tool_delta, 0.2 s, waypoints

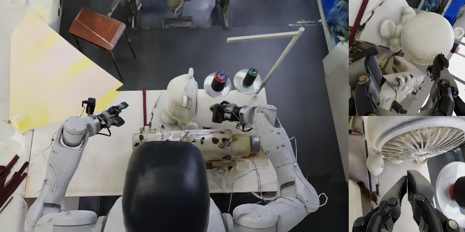R 163 1194 421, -78 52 34, 15 -37 92, 0. L -221 1163 399, 60 59 53, 36 -80 49, 72. Camera 1394, 0 95 31, 100 0 0

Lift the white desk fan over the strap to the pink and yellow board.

R490490515506499496500 L495500531502499490499
